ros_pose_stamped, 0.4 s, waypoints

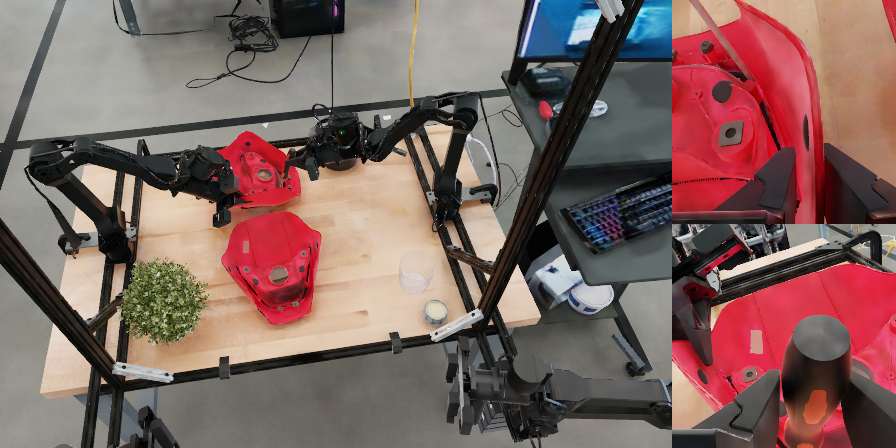R 132 -34 170, 22 93 -29, 93 -28 -22, 23. L 65 110 105, 17 -69 -70, -95 7 -30, 7. Camera -888 5 1172, 61 -10 -79, -16 -99 0
right_pose: {position: {x: 0.1324, y: -0.0343, z: 0.1702}, orientation: {x: -0.680, y: -0.424, z: -0.423, w: 0.422}}
right_gripper: {position: 0.0229}
left_pose: {position: {x: 0.0650, y: 0.1105, z: 0.1045}, orientation: {x: 0.587, y: -0.713, z: 0.348, w: 0.164}}
left_gripper: {position: 0.0069}

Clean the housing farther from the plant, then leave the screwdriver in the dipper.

right_pose: {position: {x: 0.1287, y: -0.0639, z: 0.2332}, orientation: {x: -0.672, y: -0.437, z: -0.422, w: 0.424}}
right_gripper: {position: 0.0000}
left_gripper: {position: 0.0000}
